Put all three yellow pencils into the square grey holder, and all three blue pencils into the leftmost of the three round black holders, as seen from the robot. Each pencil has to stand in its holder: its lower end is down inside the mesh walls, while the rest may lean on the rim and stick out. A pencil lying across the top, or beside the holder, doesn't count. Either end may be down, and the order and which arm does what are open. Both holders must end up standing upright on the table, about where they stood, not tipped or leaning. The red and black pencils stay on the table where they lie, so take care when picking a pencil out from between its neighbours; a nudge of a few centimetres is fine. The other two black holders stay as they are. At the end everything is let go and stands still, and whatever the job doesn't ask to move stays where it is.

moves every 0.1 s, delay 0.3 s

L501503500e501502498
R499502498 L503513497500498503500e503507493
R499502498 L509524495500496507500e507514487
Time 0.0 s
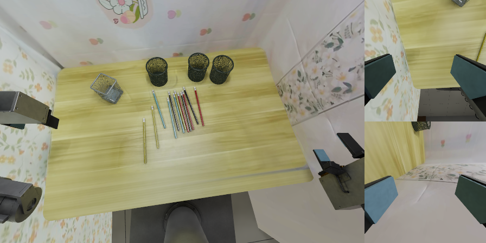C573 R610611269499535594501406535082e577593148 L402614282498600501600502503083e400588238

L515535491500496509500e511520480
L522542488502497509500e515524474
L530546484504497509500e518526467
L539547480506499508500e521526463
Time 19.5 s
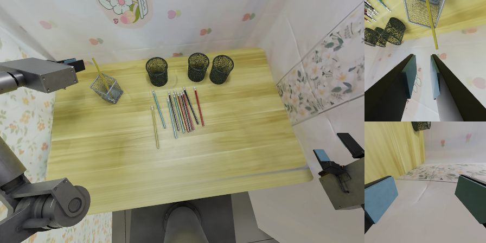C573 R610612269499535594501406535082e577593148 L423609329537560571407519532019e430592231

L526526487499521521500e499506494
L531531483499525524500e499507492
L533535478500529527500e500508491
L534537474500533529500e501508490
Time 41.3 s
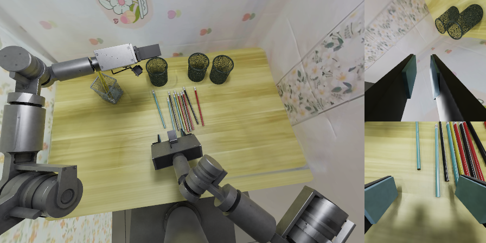C573 R495654284482576562597502525082e565598212 L486595332590514541464578552019e427586240

R502500502e500500501
hold
hold
hold
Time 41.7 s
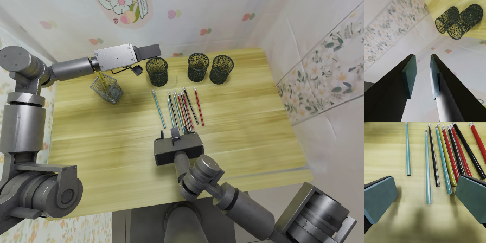C573 R497654287486574565598500521082e565598214 L486595332590514541464578552019e427586240

hold
R501500500500499499460
R501500500500499499460
R501501500500499500460
R501501499500499500470
R502501499500499500481
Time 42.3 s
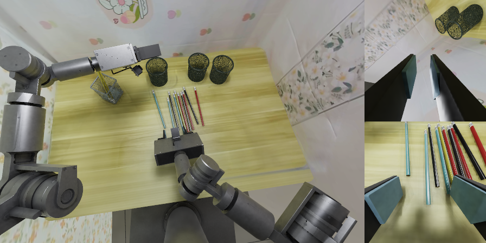C573 R497654287486574565598500521059e565598214 L486595332590514541464578552019e427586240

R501500499500499500492e506501507
R501501500e506500508
R501500502501498499500
R501501500
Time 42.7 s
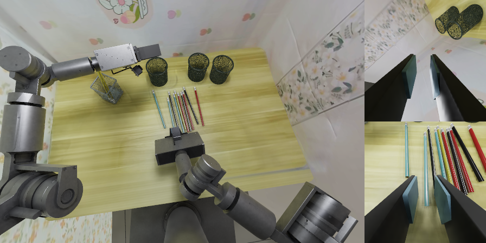C573 R497655286485575565598500522020e566598214 L486595332590514541464578552019e427586240

R501502499
R500502500
R500502500
R500502500
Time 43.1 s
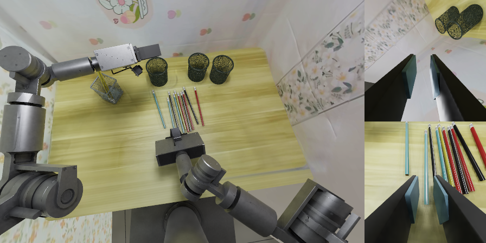C573 R498655287485574566597499523019e567598216 L486595332590514541464578552019e427586240

R500502500
R500502500
R500502500
R500502499
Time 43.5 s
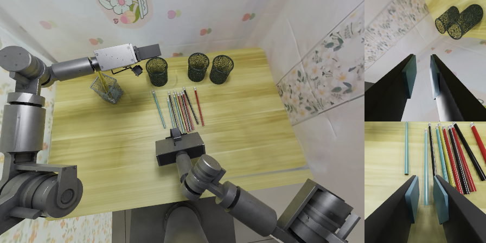C573 R498655287485574566597499523019e568598215 L486595332590514541464578552019e427586240

R500502499
R500503500
R500502500
R500502500
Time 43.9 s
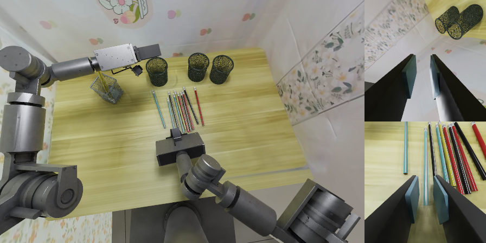C573 R498656287485574566597499523019e568598215 L486595332590514541464578552019e427586240

R500502500
R500502500
R500502500
hold
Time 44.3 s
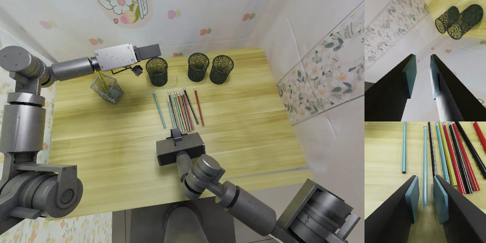C573 R498657287485574565597499523019e568598215 L486595332590514541464578552019e427586240

hold
hold
hold
hold
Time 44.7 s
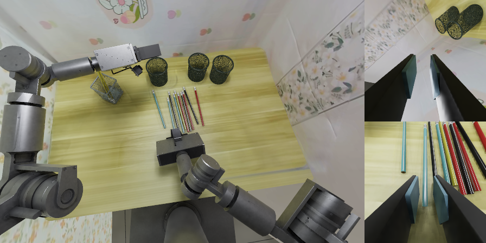C573 R498658287485574566597499523019e567598215 L486595332590514541464578552019e427586240

R500500500500500500481
R500500500500500500481
R500500500500500500494
R500500500500500500494
R500500500500500500494
R500493499
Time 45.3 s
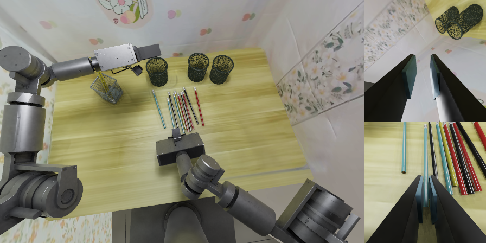C573 R498658287485574566597499523007e567598215 L486595332590514541464578552019e427586240

R500486498
R503478507507497501494
R506473517514494501494
R509474520515494500494
R508473520515494501494
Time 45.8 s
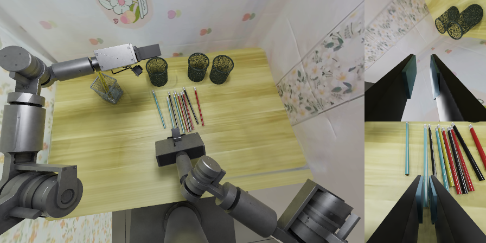C573 R498653287484572567597499524007e569599216 L486595332590514541464578552019e427586240

R508472520516494502494
R508473520516494502494e521508497
R508473519515494502494e520507496
R508474518515494502494
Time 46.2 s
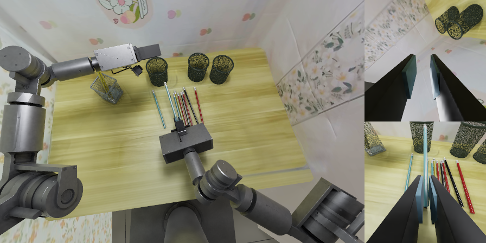C573 R500641295476556579595495532007e578602217 L486595332590514541464578552019e427586240

R508473520515494503494
R508473520515494503494
R509472520516494503494e516503498
R508472519515494503494e513503496
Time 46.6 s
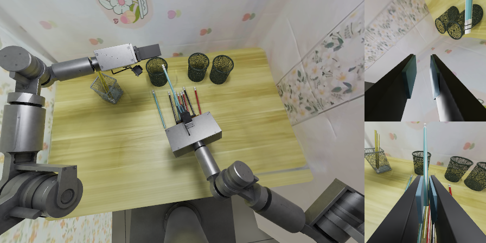C573 R503630303466535587591491540007e587605217 L486595332590514541464578552019e427586240

R506487510507497502494
R503497503
hold
hold
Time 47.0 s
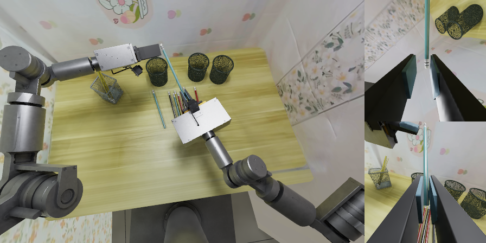C573 R505618311457514589588486545007e594605218 L486595332590514541464578552019e427586240

hold
L505501503
L511503505500499499500
L512503506
Re495502493 L512503505
Re495502493 L507501503
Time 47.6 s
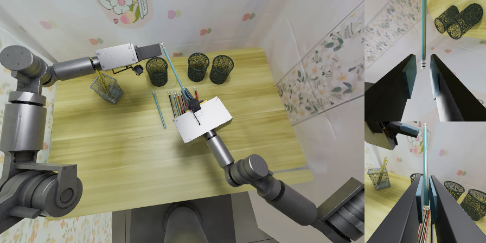C573 R506618311456513589588486545007e594606218 L487596333590514541464578552019e427585240

R501502500 L505501502e494501501
L506501503e493501502
L503502501500500500481
L501501500500500499481
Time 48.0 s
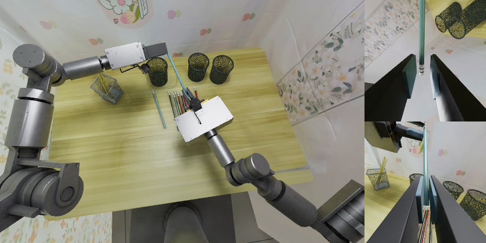C573 R506618311457513589588486545007e594606217 L491595336590512542465578552019e428583242

L500501500499500499494
L500500500499500500495
L500500500499499500495
R500500500500501500514
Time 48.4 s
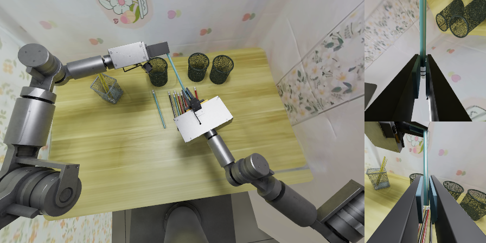C573 R506618312457513589588485545007e594606217 L492596336590512542465577553006e427583242

R500500500500501500513
R499500500500500500507
hold
hold
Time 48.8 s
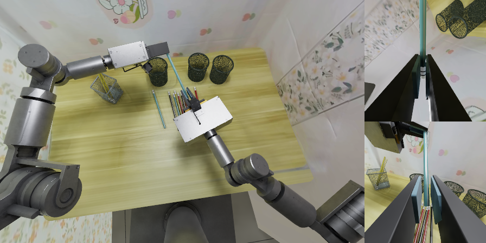C573 R506618312457513589588486545015e593606216 L492596336590513542465578551006e427583242

hold
R502496497 L499496501
R502492493 L497493503
R505484486 L494485506
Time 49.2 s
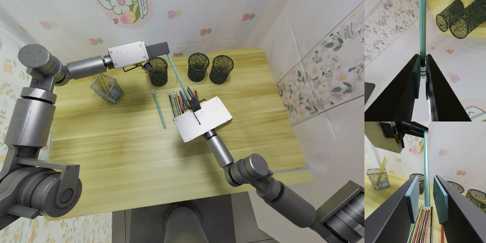C573 R506618312457513589588486545019e593606216 L492596336590513542465578551006e427583242

R507477480 L492477509
R505486487 L495485506
R501497497 L498495502e494498503
Le495500501
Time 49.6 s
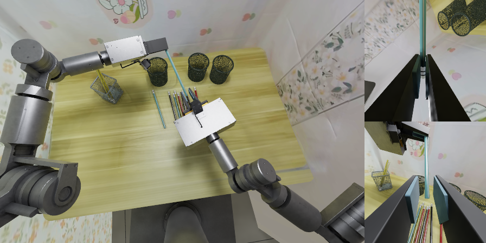C573 R507612307457513589588486545019e595607215 L491592337590512542465579551006e426582243

hold
hold
hold
L501503506504500505495e499496504
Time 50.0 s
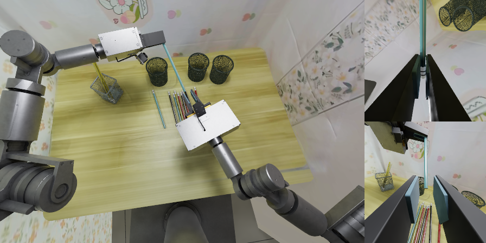C573 R508610305457513589588486545019e597607214 L489589338590512542465578551006e425581245

L500508520516499518495e498489510
L496508535528498532495e498482515
L491501543535498538495e499479517
L489493541534500535495e499480515
L492491527523501524495e499486510
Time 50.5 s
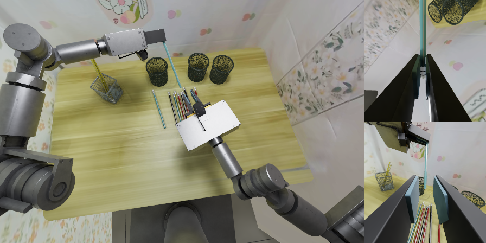C573 R508610305457513589588486545019e597607214 L489592344586522547450561562006e424578247

L497494510509500510495e499495503
hold
hold
hold
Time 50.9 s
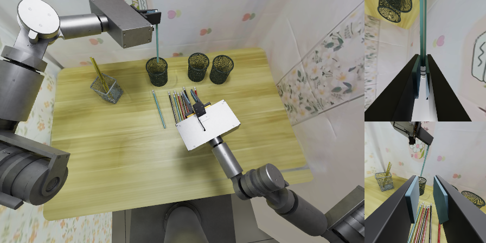C573 R508610305457513589588486545019e597607214 L485590358572536559434508575006e424571253

hold
L499506500
L498512499501500499495
L499509499
L499510498
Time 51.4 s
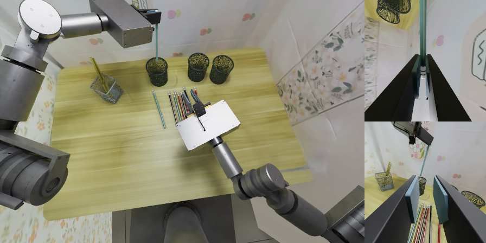C573 R508610305457513589588486545019e597607214 L485590358572536560434506575006e424571252

L499512498e488504500
L499514498e487504500
L498516497
L499515497
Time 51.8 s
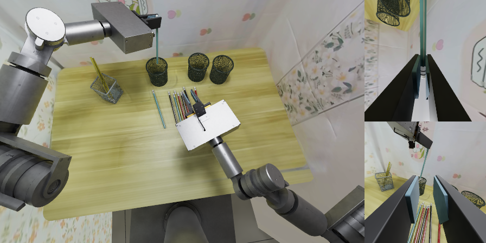C573 R508610305457513589588486545019e597607214 L485594358572535560434506575006e423573252

L498515498
L498514498
L499508499
L500508498e491500501
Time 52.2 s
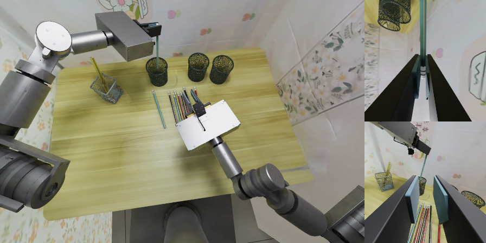C573 R508610305457513589588486545019e597607214 L485600357572535560435505575006e420574251

L499512498e490501501
L498516497
L499514498
L499514498
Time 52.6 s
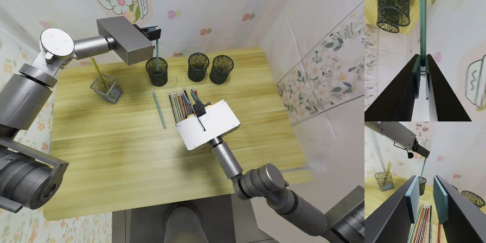C573 R508610305457513589588486545019e597607214 L484605356572535560435506575006e418575251

L499514498
L499514498
L499508499
L499506499
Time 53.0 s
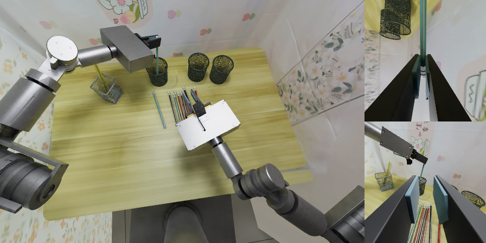C573 R508610305457513589588486545019e597607214 L483612355572535560435505575006e418575251

L500506499e495498502
L500504499500500500514e495499502
L499502499500500501514
L500500500500500500508
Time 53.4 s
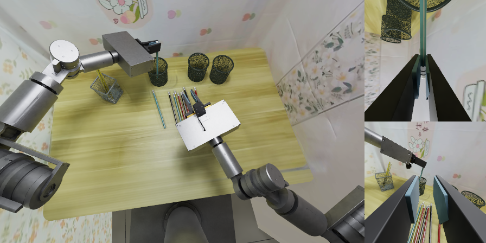C573 R508610305457513589588486545019e597607214 L483615355572535560434506575006e418575251

hold
hold
hold
L495494496
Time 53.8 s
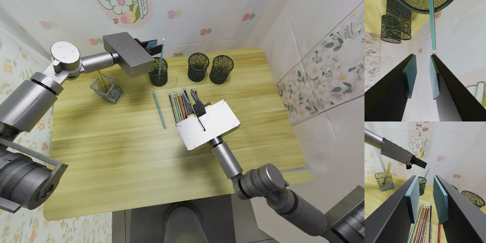C573 R508610305457513589588486545019e597607214 L483616354572535560434506575019e417575251

L491488492
L487481489
L485474488
L490484493
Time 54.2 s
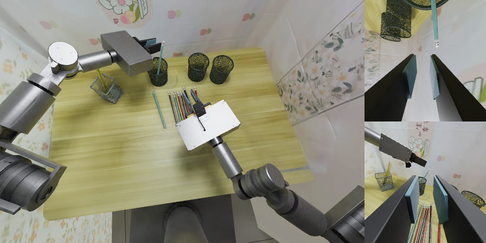C573 R508610305457513589588486545019e597607214 L482613354572535560434507575019e414577250

L497497499
hold
hold
hold
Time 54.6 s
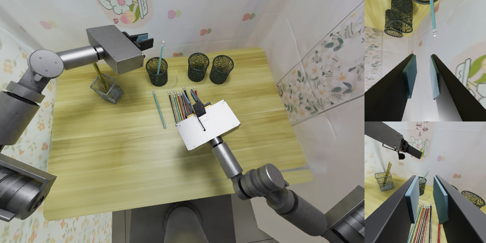C573 R508610305457513589588486545019e597607214 L477605350572534561434506575019e408582246

hold
R500502498e501502495
R501508492499498501500e500505482
R504515485497497501500e500508467
R510520482497497501500e498509455
